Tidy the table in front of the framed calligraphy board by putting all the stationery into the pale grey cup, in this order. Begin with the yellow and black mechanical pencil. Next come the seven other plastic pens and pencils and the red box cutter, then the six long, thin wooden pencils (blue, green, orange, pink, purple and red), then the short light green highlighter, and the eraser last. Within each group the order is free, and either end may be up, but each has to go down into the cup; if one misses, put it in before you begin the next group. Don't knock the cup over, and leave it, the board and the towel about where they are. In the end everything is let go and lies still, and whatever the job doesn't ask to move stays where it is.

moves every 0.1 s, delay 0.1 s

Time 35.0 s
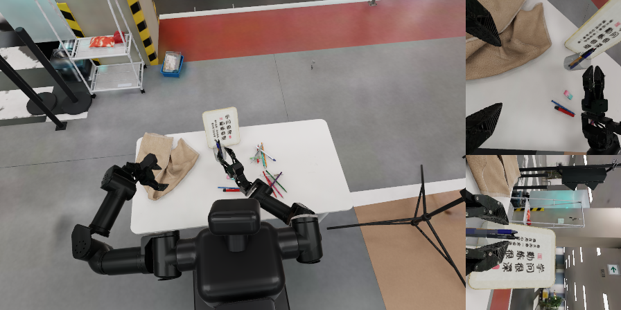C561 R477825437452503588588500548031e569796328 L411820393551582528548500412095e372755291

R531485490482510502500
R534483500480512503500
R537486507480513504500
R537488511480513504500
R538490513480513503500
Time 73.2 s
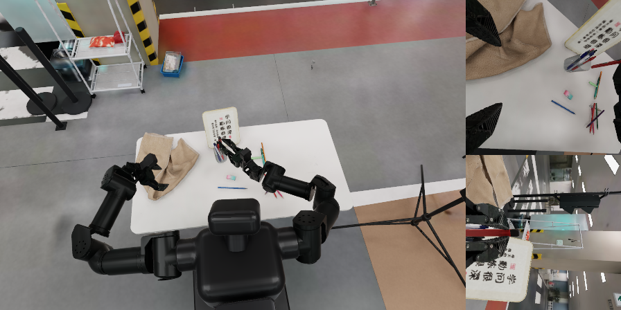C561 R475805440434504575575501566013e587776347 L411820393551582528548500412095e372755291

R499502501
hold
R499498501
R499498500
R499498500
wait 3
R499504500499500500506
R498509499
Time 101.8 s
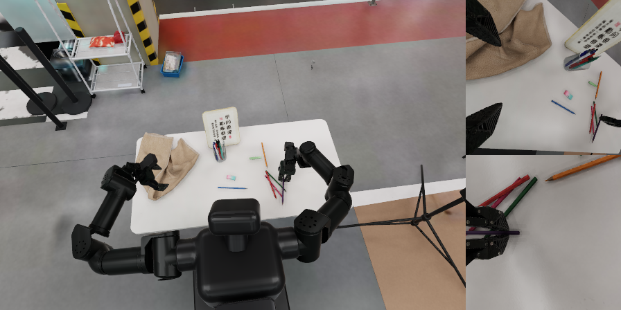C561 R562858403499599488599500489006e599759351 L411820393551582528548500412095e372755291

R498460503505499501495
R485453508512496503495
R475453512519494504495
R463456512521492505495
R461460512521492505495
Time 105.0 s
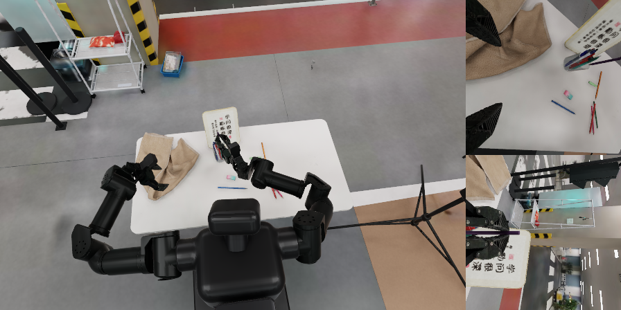C561 R472798443451517586587500549006e581777349 L411820393551582528548500412095e372755291

R503534495498500499500
R503535496
R501534499498500498500
R499536501496500497500
R496526506494500497500
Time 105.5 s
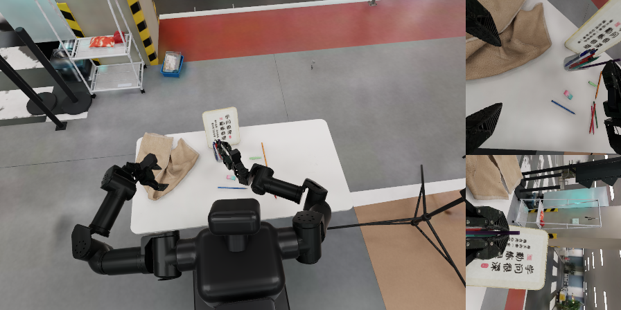C561 R473816441452521585587499550006e579781346 L411820393551582528548500412095e372755291

R495518509493500496500e488501504
R496507509495500496500e491499505
R497501507496500498500
R499500504
R500498503
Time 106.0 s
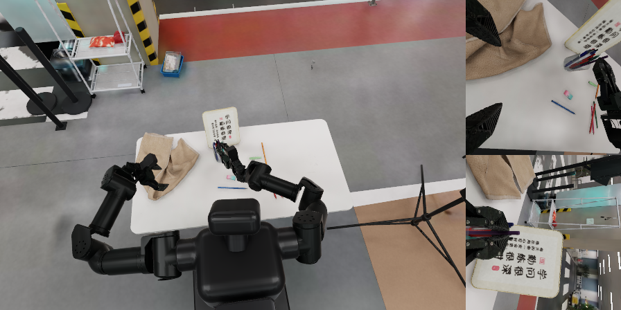C561 R471821444453531582587499550006e575782348 L411820393551582528548500412095e372755291

hold
hold
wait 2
R500500500500500500526
R500500500500500500526
R503496496500500500521
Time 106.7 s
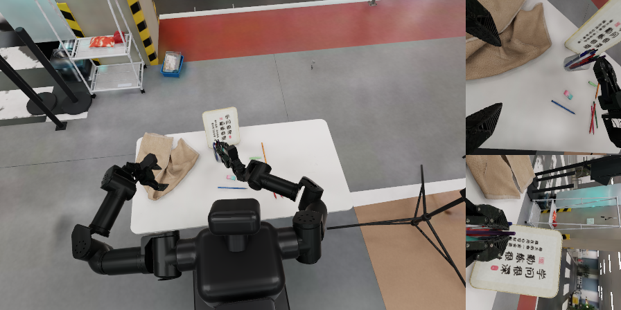C561 R471821444453531582587499550017e575781348 L411820393551582528548500412095e372755291

R505493491500500500509
R511483481
R515478473
R529482472491499494500
R540492472483498488500
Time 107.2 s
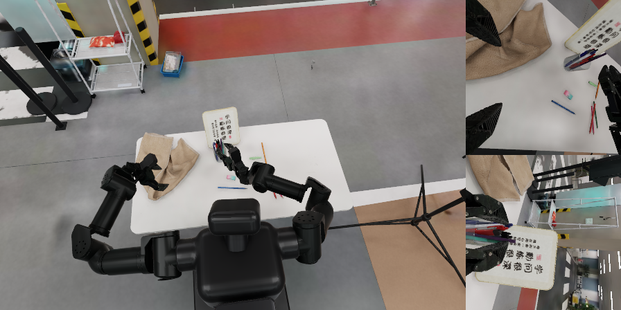C561 R477816436453536581587500550032e583778347 L411820393551582528548500412095e372755291

R548488482484497487500
R549493484484497488500
R552498487484498487500e521475503
R551500488484498486500e514477505
R550502489483499487500
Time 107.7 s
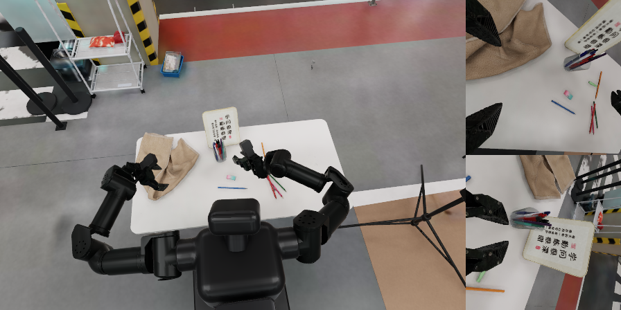C561 R500817423462570560583498556032e598764349 L411820393551582528548500412095e372755291

R551504490483499486500
R552507491483499486500
R551509491483498486500
R551513490482498486500
R548514489482499486500
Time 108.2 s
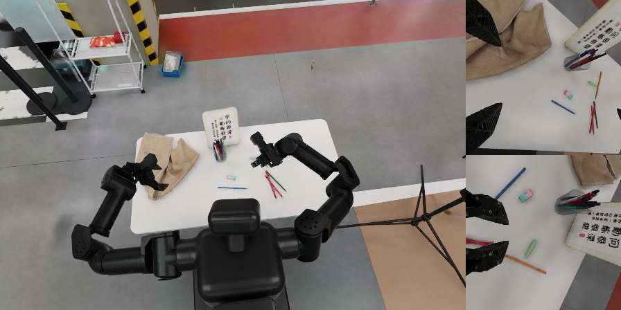C561 R528822414482595527579498561032e597752355 L411820393551582528548500412095e372755291

R546519489482499486500
R544523489482498486500
R533525491484498488500e474484519
R523526494486499490500e473478519
R515519499491499492500
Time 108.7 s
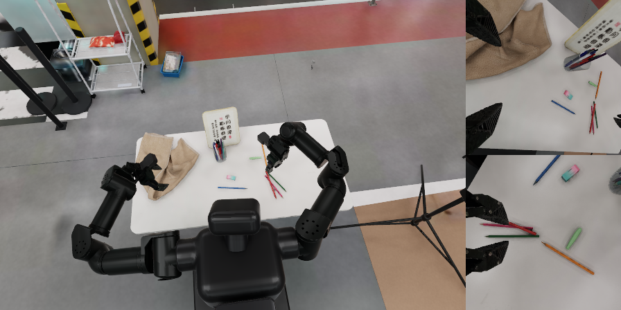C561 R546834408502600496577501564032e588746363 L411820393551582528548500412095e372755291

R508513502496499494500
R501507500498499498500
R500503499
R502500501
hold
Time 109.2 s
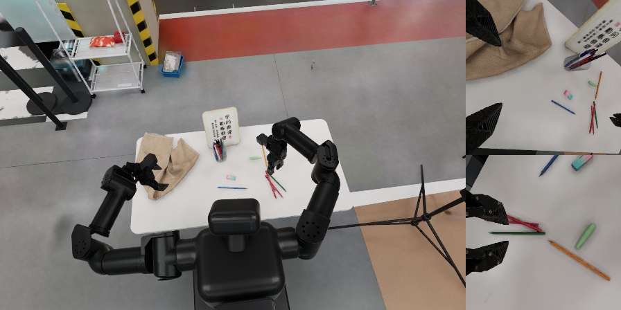C561 R548837409506599492577500564032e582743367 L411820393551582528548500412095e372755291

hold
hold
hold
R501506500500500500486
R500512500500500500486
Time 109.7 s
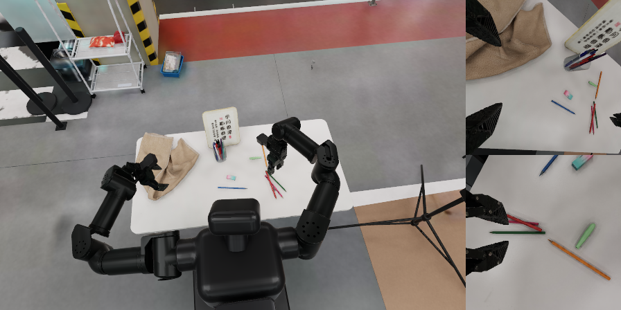C561 R548838409507599492577500564029e581744367 L411820393551582528548500412095e372755291

R499526498500500500489
R498537498e493507501
R499539496e491506502
R504534499
R502525500
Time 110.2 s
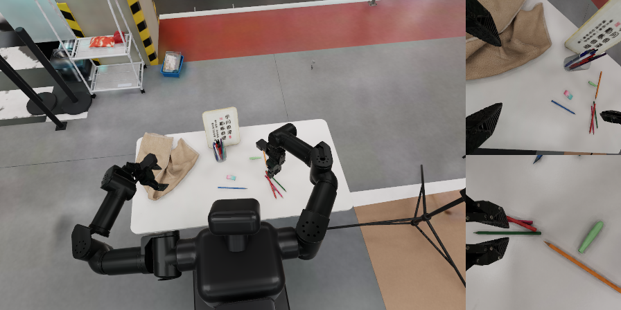C561 R548853409507600493577500564018e579747367 L411820393551582528548500412095e372755291

R499518498
R499511499
R499507499
R499504499e497495502
R499502500e498494502
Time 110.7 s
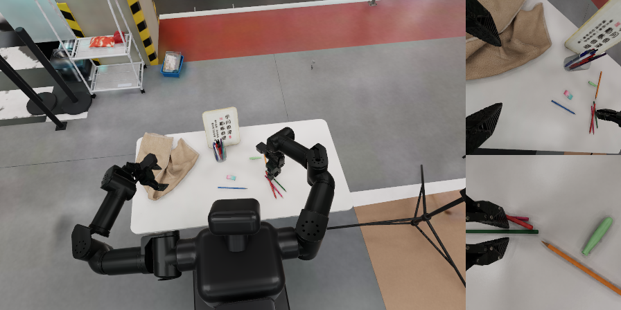C561 R548859408506599492577500564018e577749367 L411820393551582528548500412095e372755291

hold
hold
hold
hold
R499499500500500500482
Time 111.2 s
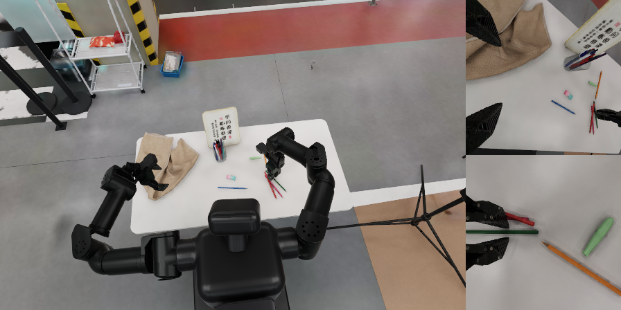C561 R548859408507599492577500564018e577748367 L411820393551582528548500412095e372755291

R499499500500500500482
R500500500500500500488
R500500500500500500495
R500500500500500500495
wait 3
R500494500
R500489500
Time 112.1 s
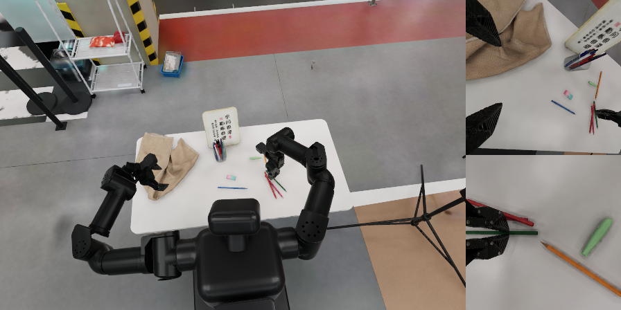C561 R548858408507599492577500564005e579747367 L411820393551582528548500412095e372755291

R498473501502500502495
R497461501504500503495
R487454506511501508495
R476454509517502512495
R469457510518502514495e544486478
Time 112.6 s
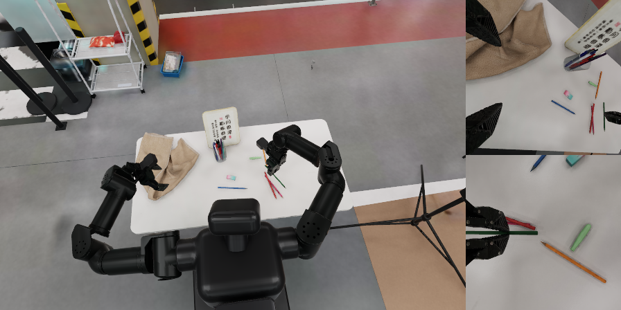C561 R543840411497600507578498563005e590742363 L411820393551582528548500412095e372755291

R465461509518502514495e534491480
R462464510519501513495
R459466509518501513495
R457469509518501513495
R457470510518501513495
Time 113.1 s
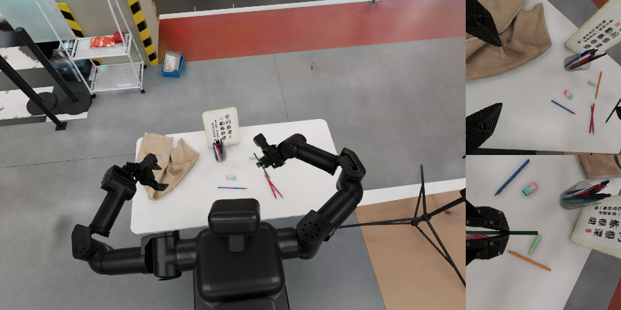C561 R525824417477590537581496559006e603740355 L411820393551582528548500412095e372755291

R456472509517501513495
R455473510517502513495
R454476510517501513495
R452479509517501513495e489529500
R451481511517501513495e483533502
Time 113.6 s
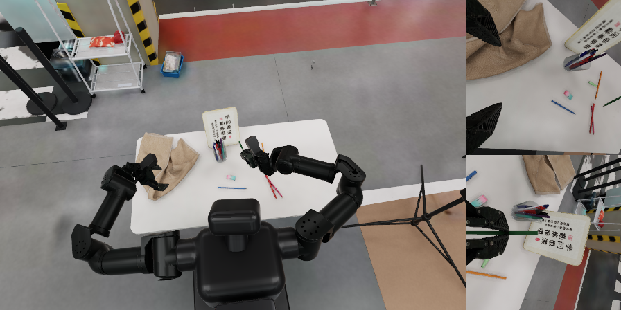C561 R503809426461565565584495554005e604747352 L411820393551582528548500412095e372755291

R449483511516501514495
R451489516516501513495
R453495519516501512495
R461506518514501511495
R468513517511501509495
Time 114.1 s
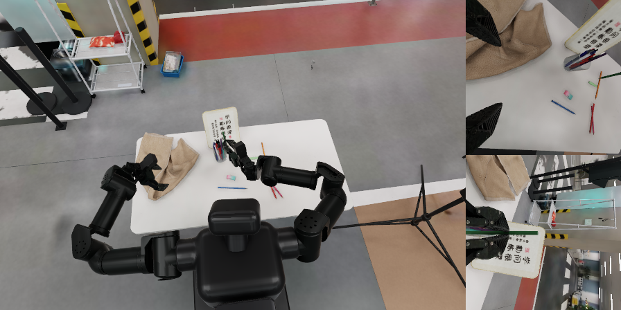C561 R478799437451526583586498551005e591763354 L411820393551582528548500412095e372755291

R482516513506501505495
R489512508504501504495e484519494
R496506504502500502495e493512495
R498505500
hold
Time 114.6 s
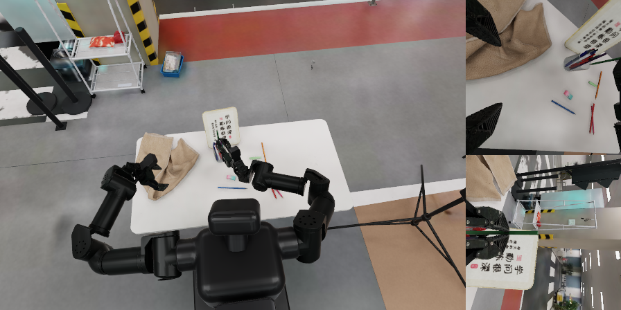C561 R473804441451518585587500550005e582772353 L411820393551582528548500412095e372755291

hold
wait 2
R501504499500500500506
R501508499499500500500
R502518498
R502526496499500499500
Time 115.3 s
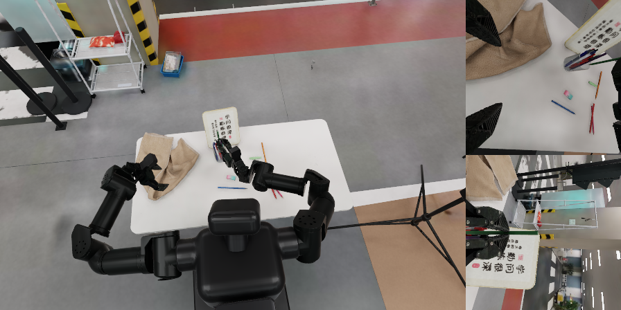C561 R473806441451518585587500550006e582773352 L411820393551582528548500412095e372755291

R503533494
R502532494498500499500
R501533497497500499500
R499532500497500499500
R497525504495500497500
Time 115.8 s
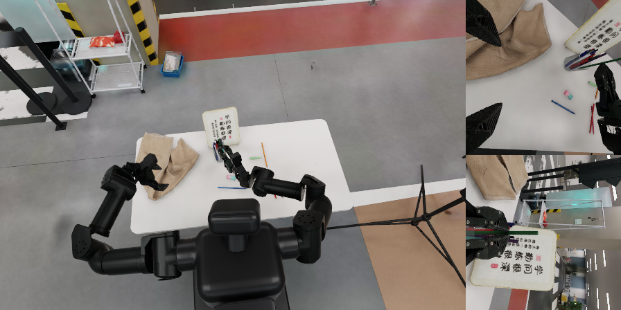C561 R474821440451522585587500550006e579778350 L411820393551582528548500412095e372755291

R495519506493500495500e491502502
R495507507494500497500e494500503
R497501505496501499500
R498500503
R499498502
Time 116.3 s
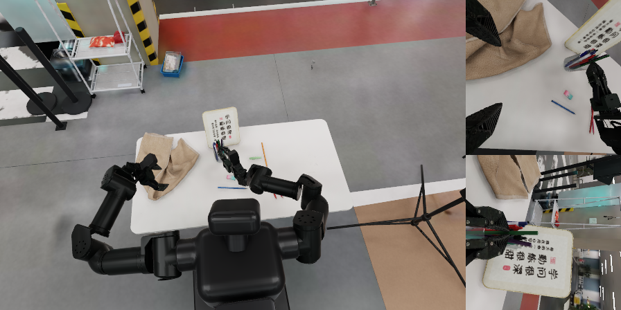C561 R473829442453532582587500550006e576779350 L411820393551582528548500412095e372755291

hold
hold
hold
hold
hold
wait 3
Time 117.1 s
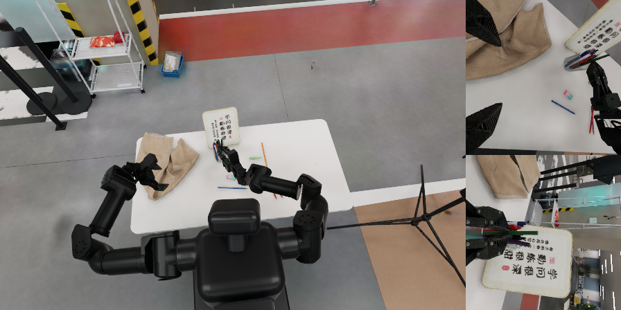C561 R473828442453532582587500550006e575778351 L411820393551582528548500412095e372755291

R500499500500499500526
R500499499500499500526
R502496495500500500521
R504493491500500500509
R510485482
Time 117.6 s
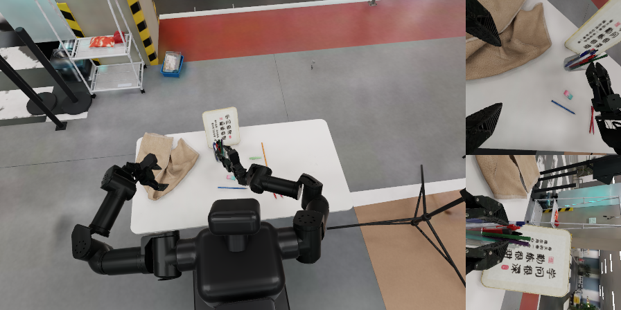C561 R473826441453532582587500550031e579776351 L411820393551582528548500412095e372755291

R515480474499499499500
R513483470494492491500
R510488472490486484500
R508486476491485483500
R506490475491485483500e510470514
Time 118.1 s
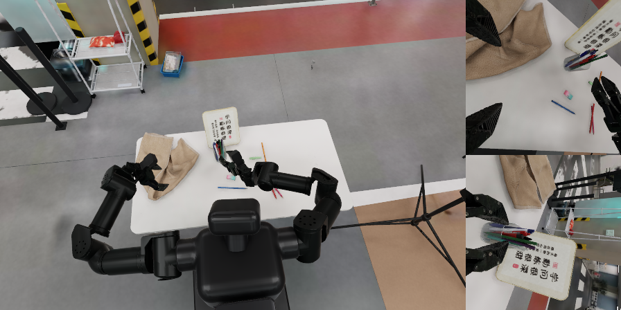C561 R479821426450551570578492562032e589766354 L411820393551582528548500412095e372755291

R504495472491484482500
R503495474491484483500
R502498474490484483500
R502501475490485482500
R502504476490485482500
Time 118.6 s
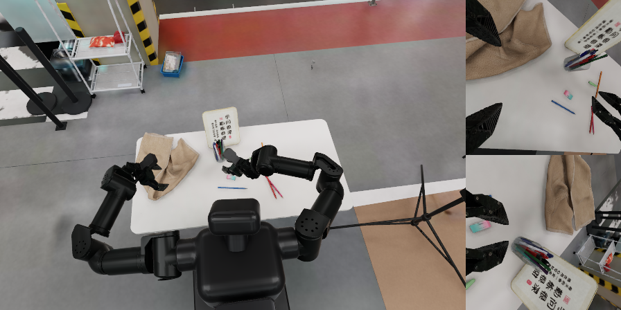C561 R482822412454577545555485582032e587753361 L411820393551582528548500412095e372755291

R501506476490485482500
R502510476490485482500
R501512477490484482500
R502517480490485482500
R501520483490485482500
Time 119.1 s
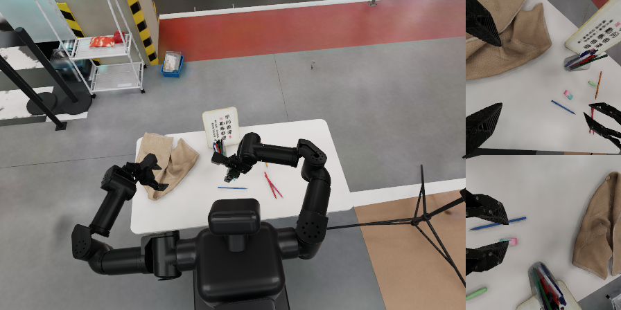C561 R484829397476596515522491597032e567742370 L411820393551582528548500412095e372755291

R501521489491487483500
R501519495493489486500
R501513499496493490500
R502509501498496494500e478488499
R501504501499498497500e489491500
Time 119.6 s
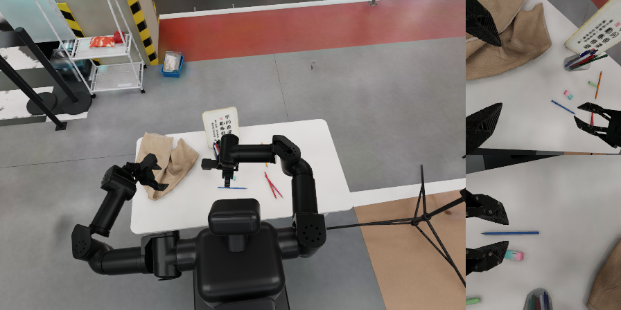C561 R484837393495600501505500600032e549736372 L411820393551582528548500412095e372755291

R503501503
hold
hold
hold
R501506500500500500487
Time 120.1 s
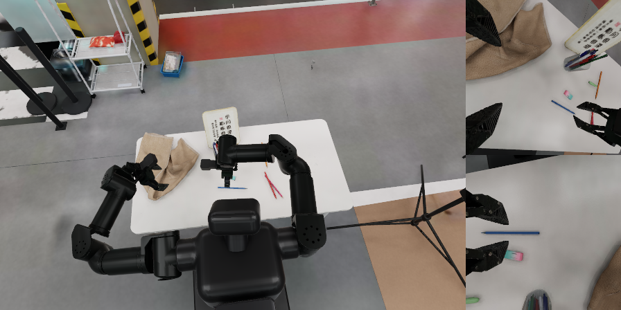C561 R484837394497600500504500600032e547735372 L411820393551582528548500412095e372755291

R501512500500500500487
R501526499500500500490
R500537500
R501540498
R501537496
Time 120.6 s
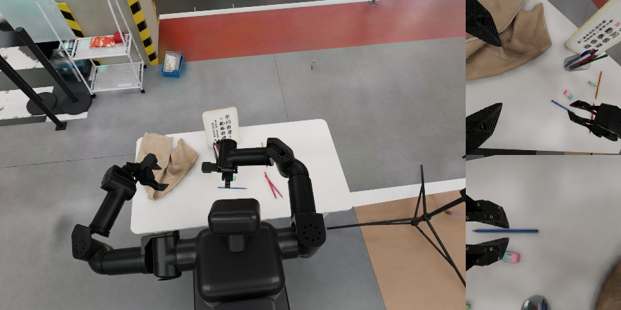C561 R484850395496600501504499600019e545740371 L411820393551582528548500412095e372755291

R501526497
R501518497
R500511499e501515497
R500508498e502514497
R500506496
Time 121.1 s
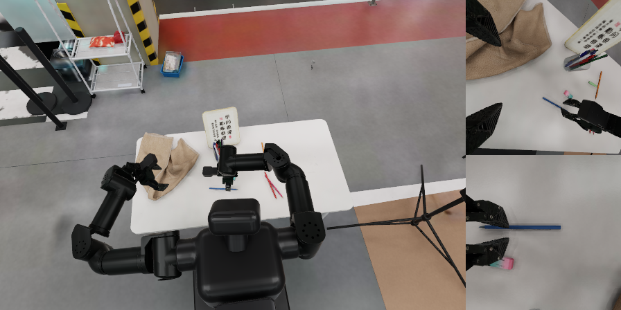C561 R484857395497600501503499600019e544747370 L411820393551582528548500412095e372755291

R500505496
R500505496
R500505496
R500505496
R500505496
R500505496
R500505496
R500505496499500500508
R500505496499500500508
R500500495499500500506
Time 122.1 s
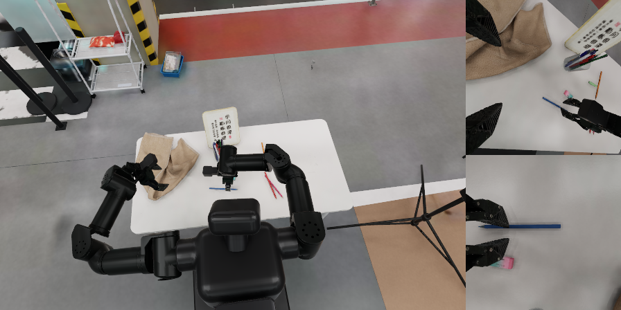C561 R484857396497600502504498600025e544747370 L411820393551582528548500412095e372755291

R500496494
R500484494
R500473498
R499467500
R499466500
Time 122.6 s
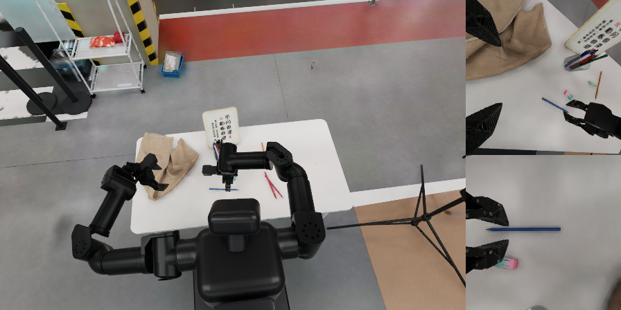C561 R485851393497600500504500600027e546744370 L411820393551582528548500412095e372755291

R499470501
R499474501
R500483500
R499489500
R500495499
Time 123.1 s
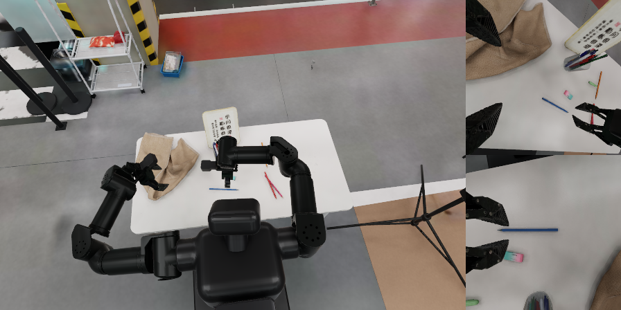C561 R484839393497600500504500600027e548738372 L411820393551582528548500412095e372755291

R500498500
hold
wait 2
R494503498500499500492
R489507498500499500492
R480520496499500500493
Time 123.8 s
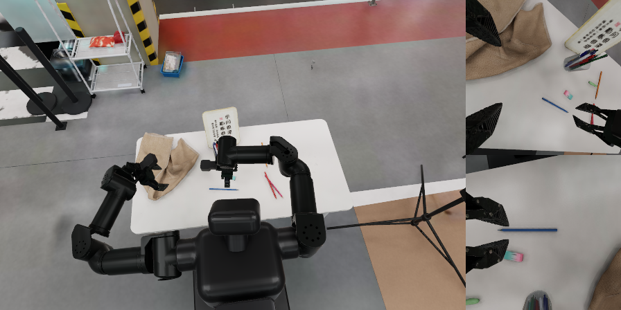C561 R482839393497600501503499600022e546740371 L411820393551582528548500412095e372755291

R475531495
R482539493
R493541495
R500533496e499533491
R499524492
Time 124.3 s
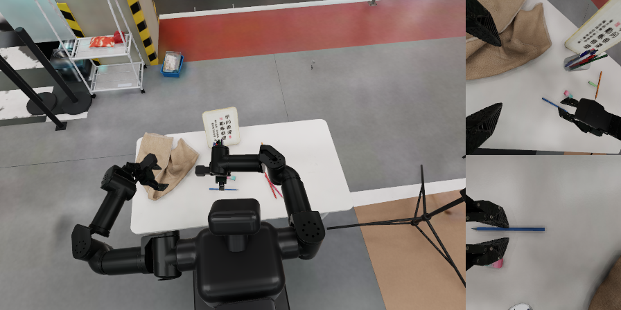C561 R476855393497600501503499600019e538750368 L411820393551582528548500412095e372755291

R498513495
R499509495
R499504497e500501499
R499502497e500497501
hold
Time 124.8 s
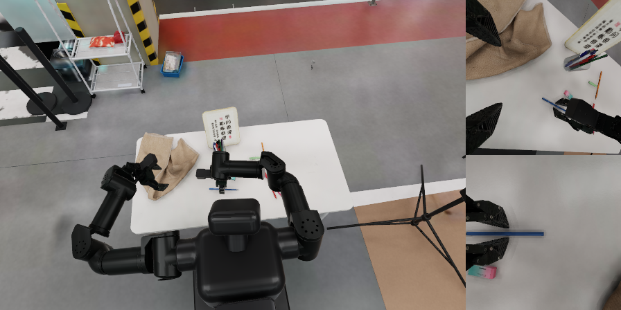C561 R476859391497600500504501600019e538757365 L411820393551582528548500412095e372755291

hold
R499501497e500496501
R499501497e499494502
Re500494502
R501500502
